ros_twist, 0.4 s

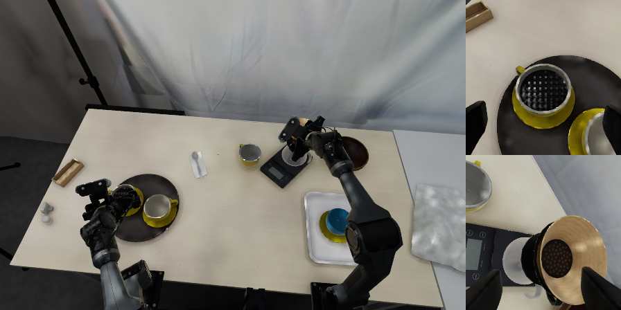R 469 -177 255, 62 14 -77, 72 -50 49, 65. L 218 406 189, 67 31 -68, 42 -91 0, 99. Camera -137 15 1023, 56 3 -83, 8 -100 2

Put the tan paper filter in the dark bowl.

right_twist: {linear: {x: 0.027, y: -0.001, z: -0.036}, angular: {x: 0.02, y: 0.01, z: 0.01}}
right_gripper: {position: 0.022}
left_twist: {linear: {x: 0.000, y: 0.000, z: 0.000}, angular: {x: 0.00, y: 0.00, z: 0.00}}
left_gripper: {position: 0.100}
